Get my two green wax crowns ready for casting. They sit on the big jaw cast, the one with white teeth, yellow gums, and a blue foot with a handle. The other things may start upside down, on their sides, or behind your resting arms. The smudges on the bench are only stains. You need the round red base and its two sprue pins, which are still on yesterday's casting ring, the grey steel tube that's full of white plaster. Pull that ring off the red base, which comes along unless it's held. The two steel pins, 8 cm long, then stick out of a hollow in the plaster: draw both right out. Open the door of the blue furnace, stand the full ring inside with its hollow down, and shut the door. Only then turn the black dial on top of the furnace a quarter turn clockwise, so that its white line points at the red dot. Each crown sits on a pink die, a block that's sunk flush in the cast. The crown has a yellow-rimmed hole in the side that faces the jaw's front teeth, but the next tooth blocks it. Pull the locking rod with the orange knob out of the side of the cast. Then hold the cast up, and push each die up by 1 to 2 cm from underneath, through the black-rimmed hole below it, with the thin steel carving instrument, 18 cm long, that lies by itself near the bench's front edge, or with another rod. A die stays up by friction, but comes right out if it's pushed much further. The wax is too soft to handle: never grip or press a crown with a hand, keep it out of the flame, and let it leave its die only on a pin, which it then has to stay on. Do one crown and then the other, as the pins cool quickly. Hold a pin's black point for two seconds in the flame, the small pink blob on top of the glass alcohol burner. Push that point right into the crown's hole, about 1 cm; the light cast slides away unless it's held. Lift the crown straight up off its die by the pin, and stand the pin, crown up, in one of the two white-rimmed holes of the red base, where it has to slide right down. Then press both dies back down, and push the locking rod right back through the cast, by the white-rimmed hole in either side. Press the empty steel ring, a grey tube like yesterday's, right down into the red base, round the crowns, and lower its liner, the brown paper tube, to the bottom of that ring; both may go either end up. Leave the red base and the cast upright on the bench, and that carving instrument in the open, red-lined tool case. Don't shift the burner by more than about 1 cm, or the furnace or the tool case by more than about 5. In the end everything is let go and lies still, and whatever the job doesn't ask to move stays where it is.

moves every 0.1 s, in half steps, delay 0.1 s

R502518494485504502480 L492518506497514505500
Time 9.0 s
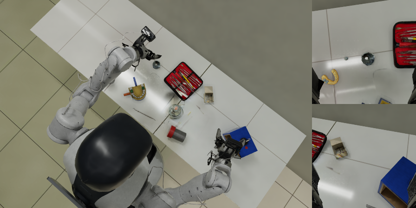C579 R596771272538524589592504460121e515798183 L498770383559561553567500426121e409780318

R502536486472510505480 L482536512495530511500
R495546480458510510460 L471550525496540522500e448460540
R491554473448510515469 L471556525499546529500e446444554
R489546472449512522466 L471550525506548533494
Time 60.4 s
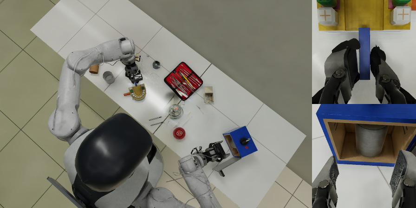C579 R602812252589524538541495409072e569746172 L469833353516582445404499471013e410737344

R498462508481500509488 L499492498500492500490e495476505
R503454511479500509488 L492484498503488503490
R508450500476500514480 L491486485500470500490
R510448494473498518486 L496492476501456498490
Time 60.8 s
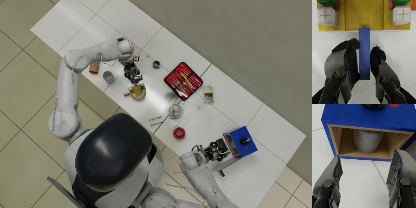C579 R601807253587539531540485409059e573728181 L469832352521582447407499463013e406734344

R519446476472498521478e475352510 L486498467498452499490e409490486
R522448462473496524484e453346496 L487496463496452499490e420482483
R528456441480492528474 L485498469499452502490
R532466426484488531481 L487498470500452500490
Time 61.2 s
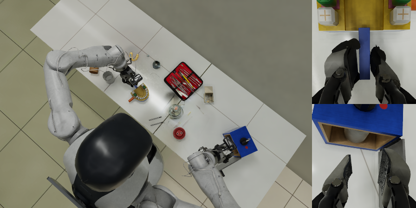C579 R603800247575561525548476415032e568700184 L468831347539582458427500432013e388732341

R534484402486484536472e406376481 L487498463498452499490
R537492392492480539481e418414480 L487498463498450499490
R528512394490480539493 L487500463498450499490
R520526410490482537500 L485500463498452499490
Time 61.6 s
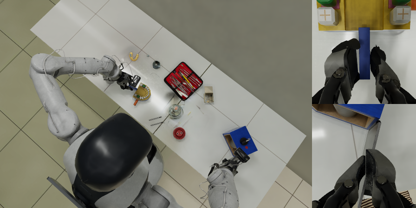C579 R606799231548582531567489427000e553679180 L466831342552582476458500409013e375730336

R506544439484484535500 L485500463498452501490
R500554461481484532500 L485500463498452501490
R490550491486488521500 L488502468498462499490
R490540508489494510500 L489502472498470499490
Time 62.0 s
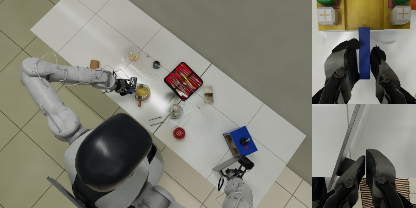C579 R606806221524593528577500436000e555680181 L464830338557582495490501401013e367729331

R478522527494502507500 L492510483498482499490
R474508536497512503500 L495518486498494501490
R471502548499518502500 L499514496499498502518
R469502556499520502500 L501506498500500500518
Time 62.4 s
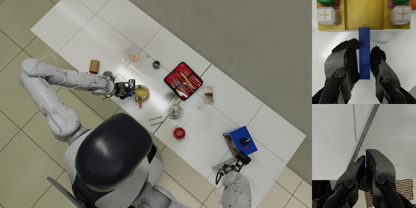C579 R603811227521595523574500432000e558683185 L462833334557582502504500400014e366729330

R476504560499522502500 L498502499500500500514
R480504561499524502500
R490504561499524502500 L498500499499500487500
R500502562501522502500 L498500499501500473500
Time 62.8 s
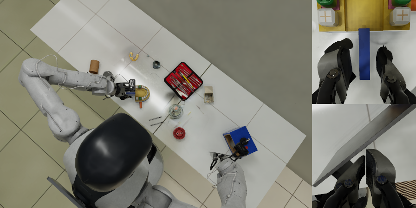C579 R599811238525595518560499420000e560685189 L463832334560580502504500400029e366730330

R511502559501522502500 L489506501501498465500
R521502555500520500500 L490506497500500461500
R518502540500514500500 L486508496500500461500
R514502526500510500500 L488508497501500459500
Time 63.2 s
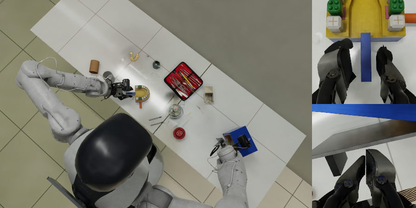C579 R602811249527595515547500412000e563689195 L464830334580559503504500400029e364731329

R514502516498510501500 L488510497503500459500
R514502516498508501500 L488512497502500463500
R515500514500508500500 L491512495499500473500
R513502514500508500500 L492512498499500479500
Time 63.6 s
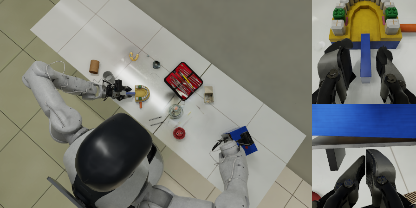C579 R605811253528595513541500409000e564691199 L464830334595532504504500400029e368738330

R508502508 L494508498501500490500e503522495
R503500503 L494508498e493508494
R499480498 L496502499
R491460494
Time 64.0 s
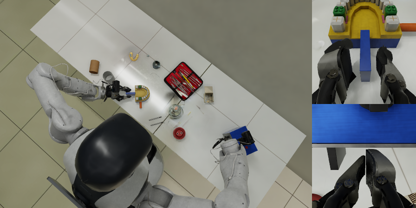C579 R606811254528595512538500408000e565691200 L463831334597525504504500400029e370742330

R509450498503500497514
R530446504506500493514e489484470
R559442512507500487537e495492474
R576442518510500486528
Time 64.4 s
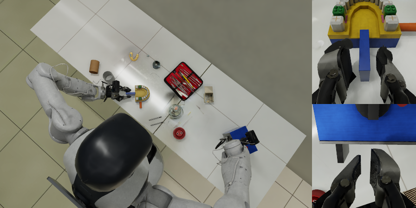C579 R610800255532593515539501408017e562687195 L463831334597525504504500400029e370742330

R564462517509498490516
R549482511506500493500
R522498502
R504502499
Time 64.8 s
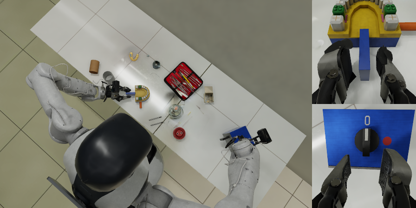C579 R621793258539590520540503409039e562687194 L463831334597526504504500400029e370742330

hold
hold
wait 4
R509522505500500500486 L504502501
R516542510500500500486 L506502500
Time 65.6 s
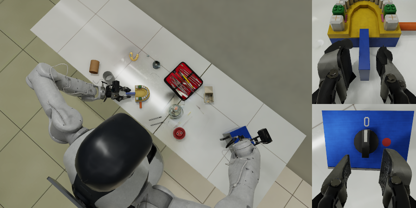C579 R622794259539590520540503408036e563688195 L463831334597526504504500400029e370742330

R516546508500500500490 L504502499500500500471
R514540508 L502500501500500500471
R507522504500500500482 L502500501500500500484
R502508501499500502483 L502500501500500500488
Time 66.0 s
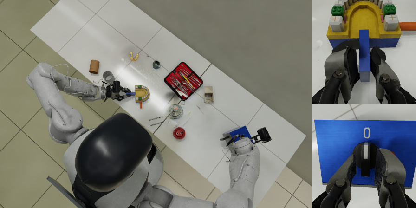C579 R625802260539590520540503408021e566693199 L464831334597526504504500400013e370742330

R501500502502500501491 L501500502500500500488
L501500502500500500488
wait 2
R502500501500500500504
hold
R502500501505514503500 L500490500
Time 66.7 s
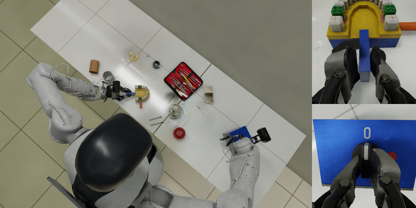C579 R625802260538590520540504408012e566693199 L464831334597526504504500400013e370742330

R502500501510528509500 L500478500
R502500501513538512500 L500474500
R502500501515544514500 L502474501
R502498501517548515490e515532469 L502484501
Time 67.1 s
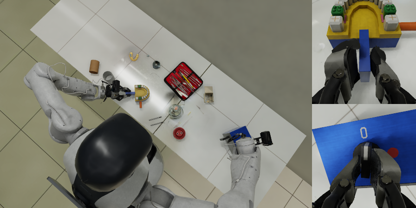C579 R625802260536591519518513402013e568696196 L463828334596527504504499400013e368740330

R502498501517548515490e515532469 L502490501
R502498501517548515490 L502494501
R502498501515548514490 L502496501
R502498501513548514490 L502496501
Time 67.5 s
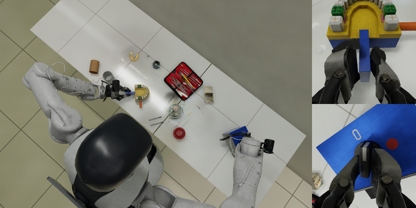C579 R625803260533593517485523404015e570701192 L463827334596526504504499400013e368739330

R502498501513550514490 L502496501
R502498501513550514490 L502494499
R502498501513548514490 L502494499
R502500501511548511490 L502496501
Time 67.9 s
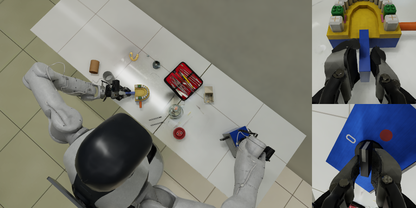C579 R624803260528595515444529422015e571704191 L463827334596526504504499400013e368739330

R502500501511550511490e499498512 L501496502
R502500501510548511490 L501496502
R502500501510546511490 L502496501
R502500501506534508490 L502496501
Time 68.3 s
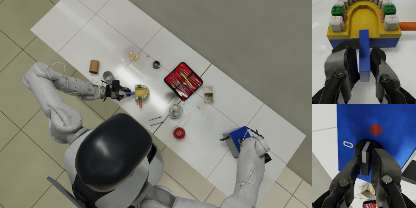C579 R624802260524596513418527450014e571704193 L463827334596526504504499400013e368739330

R501500502505524505490 L502496501
R501500502503514503490e505518491 L502496501
Re505518489 L502496501
hold
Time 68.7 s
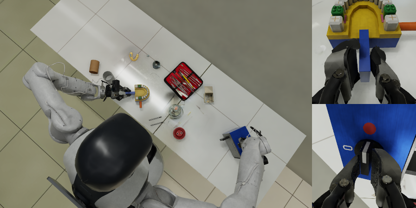C579 R624802260522597512410525464014e572706193 L464827334596526504504499400013e368739330

hold
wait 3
R501500502500500500516 L517484507500490500490
R501500502500500500516 L536468514500482500490
R500500500501500498513 L564450517501482498490
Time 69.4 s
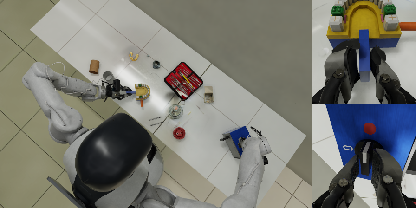C579 R624803260522597512410525464021e572707192 L466825335596526509509500400013e368738330

Re503516488 L581444522500482500490
R492476498e501512473 L591436524499482498490
R486454496 L591434522499482498490
R477452510505496497500 L589436522501484498490
